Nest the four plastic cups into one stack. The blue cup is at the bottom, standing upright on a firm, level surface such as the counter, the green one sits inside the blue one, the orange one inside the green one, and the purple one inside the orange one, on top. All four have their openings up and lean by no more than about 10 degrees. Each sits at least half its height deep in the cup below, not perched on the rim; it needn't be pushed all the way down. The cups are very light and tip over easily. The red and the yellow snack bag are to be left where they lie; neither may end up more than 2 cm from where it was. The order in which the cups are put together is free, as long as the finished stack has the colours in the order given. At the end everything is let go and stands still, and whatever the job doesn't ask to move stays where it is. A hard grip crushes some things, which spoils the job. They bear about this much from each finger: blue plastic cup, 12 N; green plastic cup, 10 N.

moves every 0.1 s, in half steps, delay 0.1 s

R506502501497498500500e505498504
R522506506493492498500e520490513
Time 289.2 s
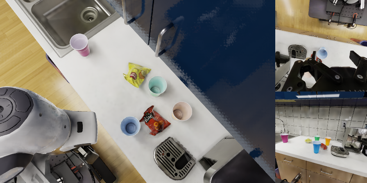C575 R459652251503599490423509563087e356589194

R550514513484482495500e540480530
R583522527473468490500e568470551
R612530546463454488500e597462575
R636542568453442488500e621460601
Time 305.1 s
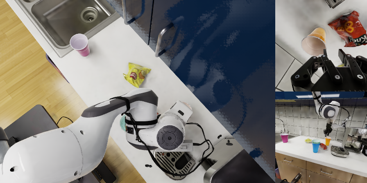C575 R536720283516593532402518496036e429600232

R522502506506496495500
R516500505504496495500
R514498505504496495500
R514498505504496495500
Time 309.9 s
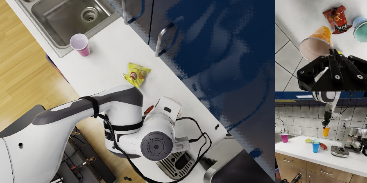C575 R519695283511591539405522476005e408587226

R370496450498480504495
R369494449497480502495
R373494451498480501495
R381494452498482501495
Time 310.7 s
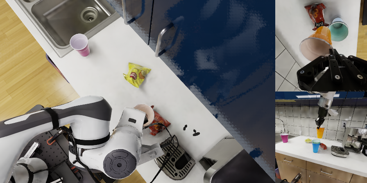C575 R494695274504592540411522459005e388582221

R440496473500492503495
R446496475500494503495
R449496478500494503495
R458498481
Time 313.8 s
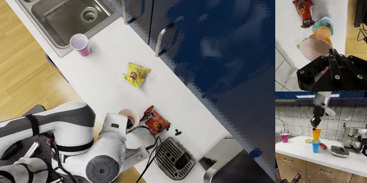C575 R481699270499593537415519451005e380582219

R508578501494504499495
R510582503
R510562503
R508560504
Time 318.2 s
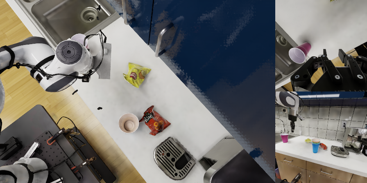C575 R444711335491596525501525403037e394585237

R473528590496468495500
R471528592496470495500
R473528590498472494500
R475526584498474494500
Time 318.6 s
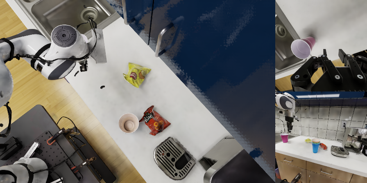C575 R438715347491597522519524405037e399589244

R481524574496478495500
R490520560496484495500
R496516551496488495500
R498512541498490497500
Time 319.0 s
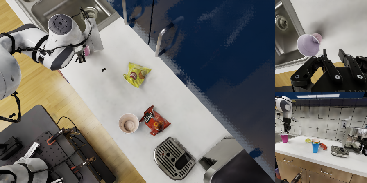C575 R433718356490597521531523408037e403592250

R501510534496494498500
R502508529496496498500
R501506524496496498500
R503504518
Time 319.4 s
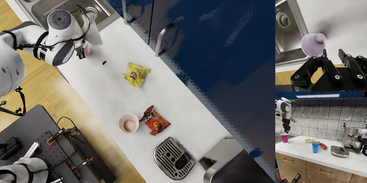C575 R431720361490597521537523410037e405594253

R504504515496498498500
R504504515495498496500
R502504516493496498500
R505504514
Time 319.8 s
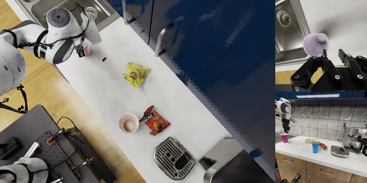C575 R430720364491597521540523411037e406595255

R507502510
R510502503494502499500
R512500499494504499500
R510500497494504499500
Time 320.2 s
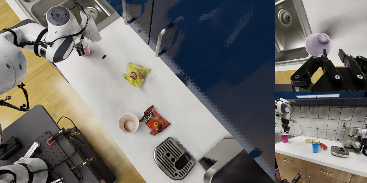C575 R429721365491597521541523412037e406596256

R510500497494504499500
R510500497493504500500
R508500497
R506500498
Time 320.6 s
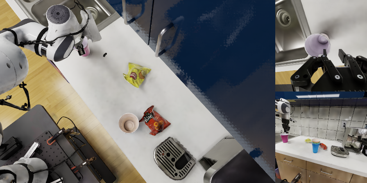C575 R430721365491598519541521411037e406596256

hold
hold
hold
hold
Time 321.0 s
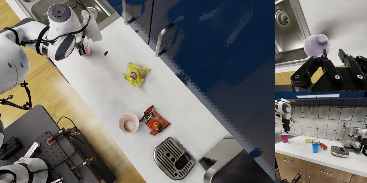C575 R431721365491598518540520410037e407597257

hold
R497518502
R493538508
R491554512
R490564520
R491558524
R492548526506500498500
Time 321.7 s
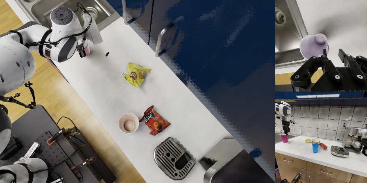C575 R430728365490598516540518410037e409599259

R497528522506500498500
R499512518506500498500
R502502516506500498500
R501498514506500495500
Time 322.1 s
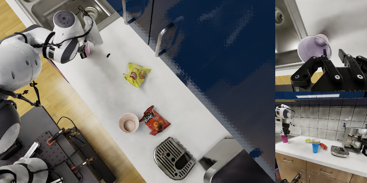C575 R429733366490598516540519410037e411602262

R501498512505500496464
R500500510505500496464
R498500507503500498467
R498500504503500498476
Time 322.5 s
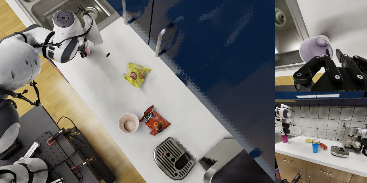C575 R429732367491598517540520411020e411602262

R498500501502500499485
R499498498500500500495
R499472496500502500495
R499446496500502500495
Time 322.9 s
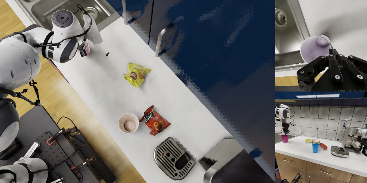C575 R429732368491598518540520411005e410602262

R501404494
R498368491
R497350480
R499348468496504505495
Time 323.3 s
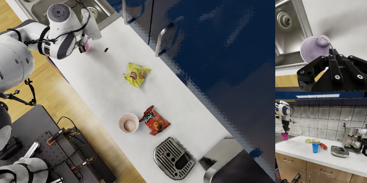C575 R430722370493598520540521411005e407599259

R506364451496506505495
R512380439496508505495
R518404424496510505495
R521422409496512505495
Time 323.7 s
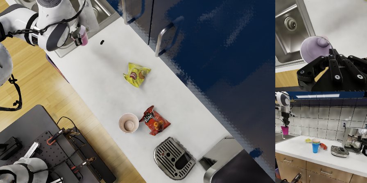C575 R433702367494598521535522409005e401592250

R523442398496514505495
R525456391495514504495
R520470400495510504495
R520480397495510504495
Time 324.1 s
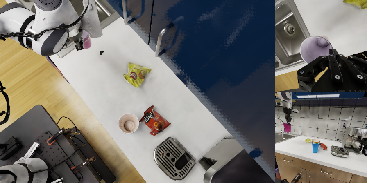C575 R440693356496598521526521406005e396587242

R522488396498512504495
R525490394498514504495
R528492391498514504495
R531492392500516503495
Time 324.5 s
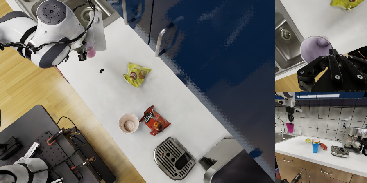C575 R446692344497598520516520403005e391584236

R531492392500516503495
R516494418501508502495
R515494421501508502495
R519494418501510502495
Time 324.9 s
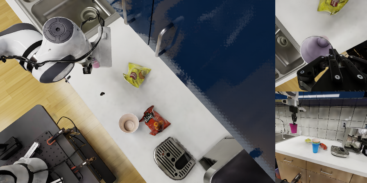C575 R452692332499598520507520402005e387583230

R526494408501514502495
R533494400503516500495
R534494399503516500495
R533496400503516500495
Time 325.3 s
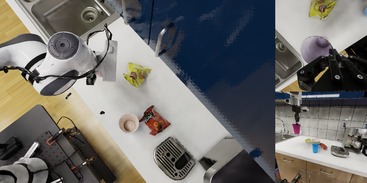C575 R458692320501598519497519402005e384582226

R519496428503510500495
R517496430506510501495
R520496427506512501495
R528496414504514499495
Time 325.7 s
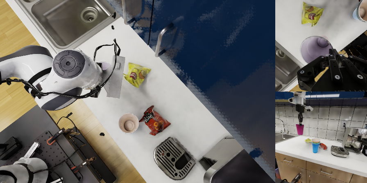C575 R463692309502598519488519403005e381582223

R533496405503516500495
R535496404503516500495
R535496404503516500495
R520496430502508499495
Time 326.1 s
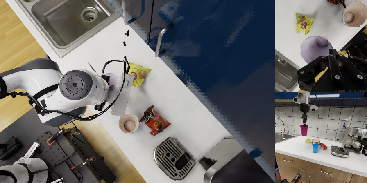C575 R470692297504598519477520405005e379582220

R520496430502508499495
R523496428502510499495
R531496414500514497495
R523496430500508497495
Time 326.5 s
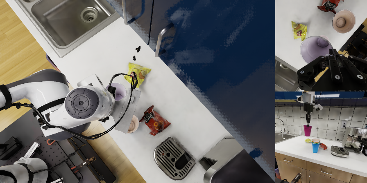C575 R474692289505598520470520407005e378582218

R521498429499508498495
R519498433499508498495
R521498432499508498495
R517498440499508498495
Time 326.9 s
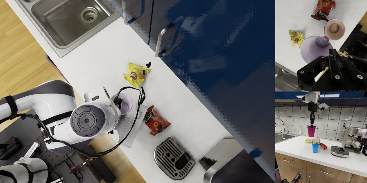C575 R480693278507598519462520410005e378582217

R513496448500506497495
R508496457500504497495
R506496461
R502496466499502498495
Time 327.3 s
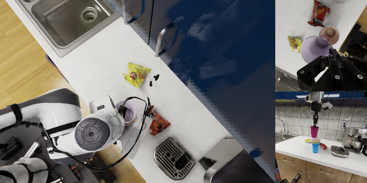C575 R484693271508598519457521412005e378582216

R502496469
R499496476
R499496476
R499496476499500498495
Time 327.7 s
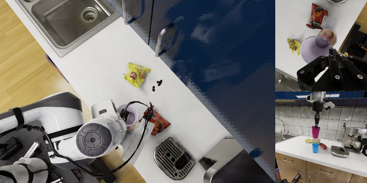C575 R485693268509598518455520413005e378582216

R501496472
R499496476
R497496482
R495496486
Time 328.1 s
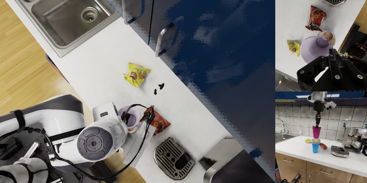C575 R486693266509598518454520414005e378582215

R494496489
R494496489
R494496489
R493496490
R492498493
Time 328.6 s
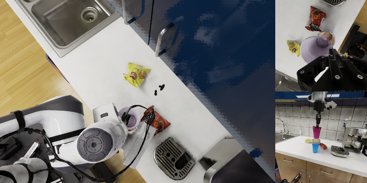C575 R486693266509598518454520414005e378582215

R492498496
R494500499
hold
hold
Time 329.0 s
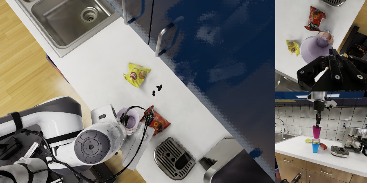C575 R486692265510598518455520413005e376582215

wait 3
R498516507503502508495
R496534511507502512495
R495562514507500512495
R498586511506500511495
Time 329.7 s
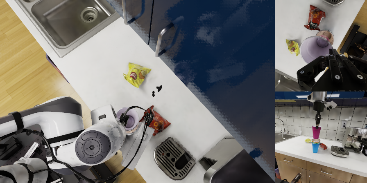C575 R485694265508598519455520413005e377582216

R504574509502500506495
R509582508
R510586510
R508568511
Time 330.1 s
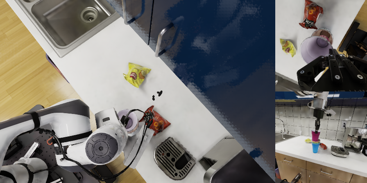C575 R484705265504598519455519413005e384582218

R508566511
R510562510
R510554510
R509548508
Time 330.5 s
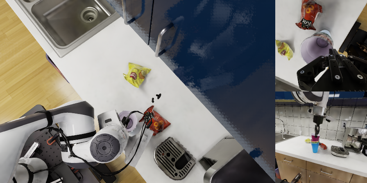C575 R484714265504598519455519413005e390582221

R508534507
R508522507
R506512508
R506508508
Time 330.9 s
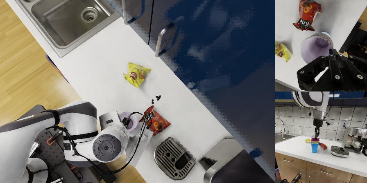C575 R484718265503598519455519413005e394583222

R507506510503502498531
R506506508502502499531
R505504506502502499529
R505502504500500500520
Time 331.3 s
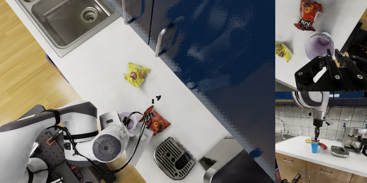C575 R484718266504598520454520413021e394583222

R504474502500500500511
R503446500
R492416496500500500540
R477394490500500503540
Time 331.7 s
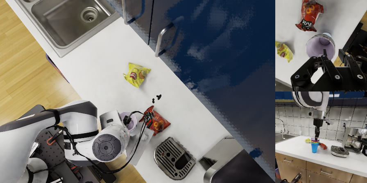C575 R485716266505598521455521413038e393583222

R464396482500502503540
R456408475500504503539
R455432474497506502530
R457454472495506504521
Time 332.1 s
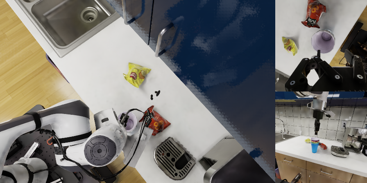C575 R483703266505597523457523413070e383582217

R466474475495506504513
R476486478495506504500
R483492480494506505500
R486494481494506505500
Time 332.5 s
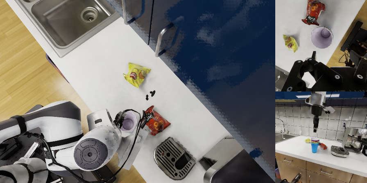C575 R480700265506597523456523413087e377582214

R488494481494506505500
R488494481494504505500
R492492486495504504500
R494492492
